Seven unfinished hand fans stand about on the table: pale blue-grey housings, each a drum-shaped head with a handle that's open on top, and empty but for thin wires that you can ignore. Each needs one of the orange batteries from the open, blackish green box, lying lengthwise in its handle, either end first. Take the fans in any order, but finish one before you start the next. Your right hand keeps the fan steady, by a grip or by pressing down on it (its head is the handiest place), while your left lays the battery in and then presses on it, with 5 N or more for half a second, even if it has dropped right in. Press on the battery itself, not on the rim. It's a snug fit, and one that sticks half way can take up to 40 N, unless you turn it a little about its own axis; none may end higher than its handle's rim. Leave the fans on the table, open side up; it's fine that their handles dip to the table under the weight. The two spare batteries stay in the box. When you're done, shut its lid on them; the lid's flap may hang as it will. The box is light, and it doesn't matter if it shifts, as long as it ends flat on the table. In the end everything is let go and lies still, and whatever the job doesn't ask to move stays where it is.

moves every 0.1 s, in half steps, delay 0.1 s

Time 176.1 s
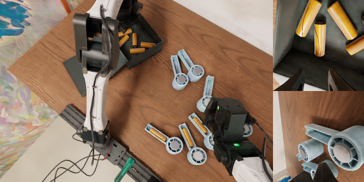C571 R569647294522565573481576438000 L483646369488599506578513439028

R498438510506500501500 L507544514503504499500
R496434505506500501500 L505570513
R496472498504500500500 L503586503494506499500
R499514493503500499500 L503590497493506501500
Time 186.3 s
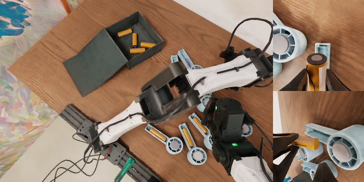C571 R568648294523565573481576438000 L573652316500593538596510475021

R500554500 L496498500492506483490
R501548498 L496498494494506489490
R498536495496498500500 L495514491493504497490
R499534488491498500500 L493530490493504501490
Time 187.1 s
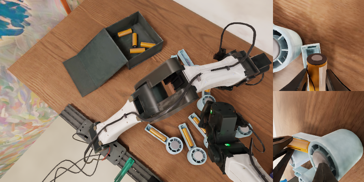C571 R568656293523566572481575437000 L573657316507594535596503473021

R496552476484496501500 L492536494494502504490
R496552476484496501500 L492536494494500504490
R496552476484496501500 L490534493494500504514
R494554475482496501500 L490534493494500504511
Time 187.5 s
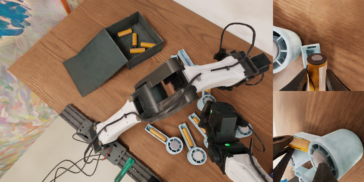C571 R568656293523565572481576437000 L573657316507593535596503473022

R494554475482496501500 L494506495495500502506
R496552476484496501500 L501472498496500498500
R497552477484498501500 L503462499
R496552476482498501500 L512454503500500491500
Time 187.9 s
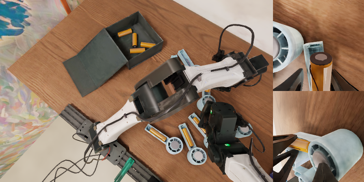C571 R568656293522566572481576437000 L572658316505594534596505473031

R496554476482496501500 L512466503500500491492
R497552477484496501500 L508472502499500493492
R497552477484496501500 L504488500499500493484
R496554476482496501500 L502506501498500495485
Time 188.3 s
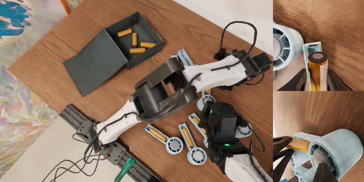C571 R568656293522566572481576437000 L573656316506594534596504473022

R495556473482496501500 L498528499496500498487
R494554475482496501500 L495548498496500500492
R496556474482496501500 L493556497495500502492
R496556474482496501500 L489564495493500506492
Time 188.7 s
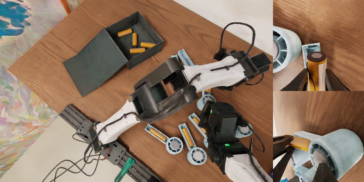C571 R568655293522565573481576438000 L573657316508593535596502472020

R495558472480496500500 L484570491491500509490
R495560472479496502500 L481574485488500512490
R496560470479496502500 L474586479484500515490
R496560470479496502500 L470598473482500520490
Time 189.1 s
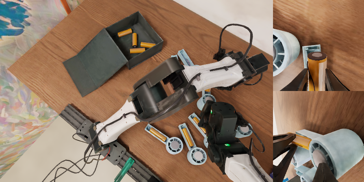C571 R568655293522565573481576438000 L574658317509593535596501472020

R494562469478496501500 L462612467478500523490
R494562469478496501500 L457624465475500526490
R494562469478496501500 L451634458473500530490
R496562470478496501500 L451632458473500530490
R497564468478496501500 L451630458473500530490
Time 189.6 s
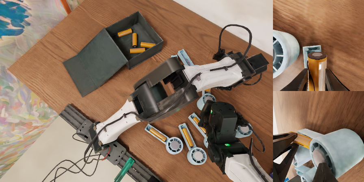C571 R568655293522564573481577438000 L574659317509593536596501473020

R495564467478496501500 L451628458474502528490
R494564469478496501500 L451628458474502528490
R495564467478496501500 L446636454471502531490
R497564468478496501500 L448634454471502531490
R497564468478496501500 L449634453471502531490
R495564467478496501500 L449634453471504531490
R495564467478496501500 L449634453471504531490
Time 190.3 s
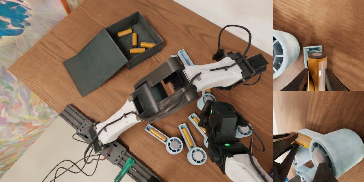C571 R568655293522564573481576438000 L574659317509593535597501474020

R495564467478496501500 L449634453471504531490
R495564467478496501500 L449632453471504531490
R495564467478496501500 L449632453471504531490
R495564467478496501500 L449634453471504531490
R497562468478496501500 L447634452471504531490
R497562468478498501500 L447634452471504531490
R496562470478496501500 L449632453471504531490
R496562470479496502500 L451630453471504529490
R496562470479498502500 L449632453471504531490
R500500500500500500500 L500500500500500500490
hold
L496508498
R498504499 L495510496
R498522490493498501500 L497510497
R497538483488498501500 L495510496
R495546478486498502500 L496510494
R495554473484496501500 L494510493497498503490
R496560470482498501500 L492512490492496503490
R497564468479498502500 L489514486490494502490
R498566466478498501500 L489514482488492501490
R498566466478498501500 L488516479486490502490
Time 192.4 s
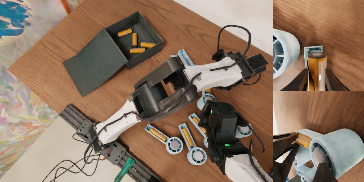C571 R568655293522564573481577439000 L574659317509593535597500475019

R497568463478496501500 L487516476484490501490
R497570463478496501500 L487518476484490501490
R497572463477496503500 L488518477486492502490
R495572463475496502500 L489518475486494502490
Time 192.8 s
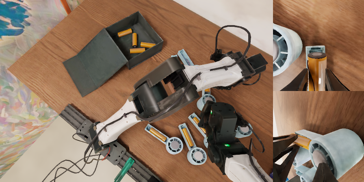C571 R568655293522564573481576438000 L573659317507593535598500480019

R495558472481496502500 L490518478486496502490
R497546479485498500500 L490518478486498502490
R497538483488498501500 L492518479486500502490
R498534486489498499500 L492518479488502503490
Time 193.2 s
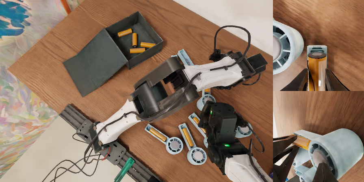C571 R568656293522565573481576438000 L572659317507594535599499483019

R499530488491500500500 L492518479488502503490
R500524491493500501500 L492518479488502503490
R501520494494500499500 L492518479488502503490
R501514498496500500500 L492518479488502503490
R500508500498500499500 L491518481488502503490
R499506502 L490518482489500504490
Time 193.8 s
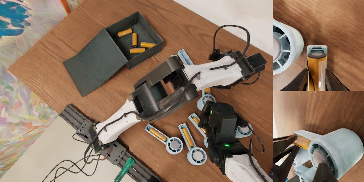C571 R568656293522565573481576438000 L572660317507594533599498483019

R500506500 L492516483491502505490
R502508501 L492516483494502504490
R500508500 L492516483494502504490
R499506502 L492516483493502506490
R499508502 L491516485493502506490
R499506502 L491514485494502504490
R500506500 L492514483494502504490
R502506501 L491516485494502504490
R502508501 L492516483494502504490
R499506502 L491514485494502504490
R499506502 L491516485494502504490
R499506502 L491514485494502504490
R499506502 L491516485494502504490
R499522493493498501500 L491514485494502504490
R497538483488498501500 L491514485494502504490
R495548478486496502500 L489516480490502507490
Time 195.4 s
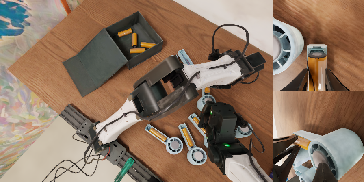C571 R568656293522565573481576438000 L572660317507595532599498484019

R495556473482496501500 L487518474488502508490
R496560470482496501500 L494512475487502505490
R495564467479496502500 L500506476486504502490
R495564467479496502500 L504504477488504501490
R495564467479496502500 L506502477489506499490
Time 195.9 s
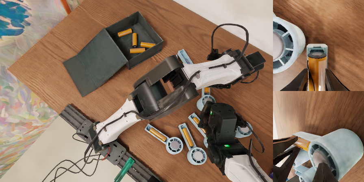C571 R568656293522565573481576438000 L572660317507595530599498486019

R495564467479496502500 L506502477491506500514
R495564467479496502500 L506502477491506500512
R495564467478496501500 L509482480494506499508
R495566467478496501500 L517458497503504493500
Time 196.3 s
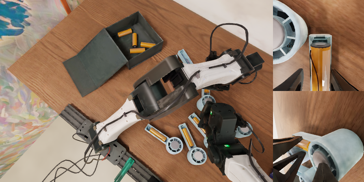C571 R568656293522565573481576438000 L570661313505597524599498485031

R495566467479496502500 L517456501504504495500
R495566467478496501500 L522458501502504496500
R496566465478496501500 L522466499501504498492
R496566465478496501500 L524482500499504497492
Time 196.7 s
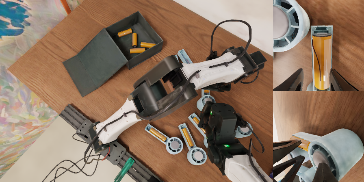C571 R568656293522565573481576438000 L569658311503598519599500484029

R496566465478496501500 L520508500501502498484
R496568465478496501500 L516522503503502499485
R494568464478496501500 L511526505505502498489
R494568464478496501500 L506534505506502501493
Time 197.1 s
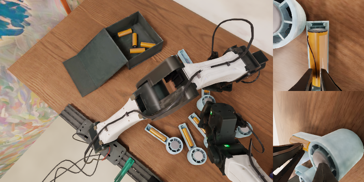C571 R568656293522565573481576438000 L570659310503599516599500484007

R497568463478496501500 L502542505507502503496
R497570463475496502500 L498550504505502504500
R496572461475496502500 L494556499503502508500
R495572463475496502500 L489562495499502511500
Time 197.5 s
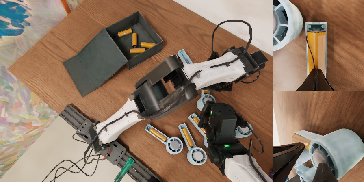C571 R568655293522564574481577439000 L571659311506598517599497484000

R494574460475496502500 L483574490497504516500
R494574460475496502500 L476588485495504522500
R494574460475496502500 L467600481491504524500
R497574459475496502500 L461614475489504528500
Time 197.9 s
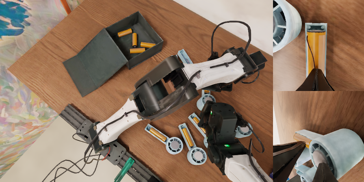C571 R568655293522564574481577439000 L571660311506598518599497484000

R497576459475496502500 L456622471486504531500
R497576459473496501500 L459608466485504528500
R495576458473496501500 L459606466483504527500
R496578456473496501500 L459604464483504527500
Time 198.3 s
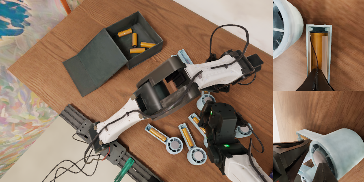C571 R568655293522564574481577439000 L571663312504598519599499484000

R496578456473496501500 L462602463481504527500
R496578456473496501500 L462602463481504527500
R497560468479498502500 L472580470486504520500
R498540479485498500500 L485556480492504514500
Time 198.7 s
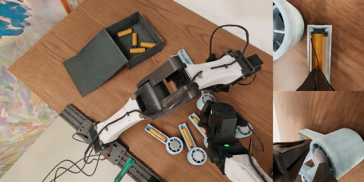C571 R568655294522563574481577440000 L571664312503598519599500485000

R500528485489500499500 L493534486497504507500
R501516494494500499500 L503514493499504502500
R502516492 L502516492
R502516492494500499500 L502518492
